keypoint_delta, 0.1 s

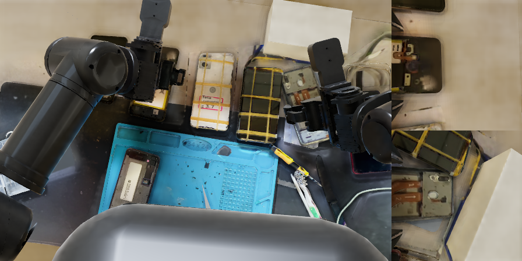R 229 916 214, -8 94 33, 97 -1 26, 83. L -80 929 285, 5 96 27, 98 0 -19, 84. Camera 934, 0 98 17, 100 0 0

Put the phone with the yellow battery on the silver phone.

R499505500495499499503500502 L499500500495501501504501499
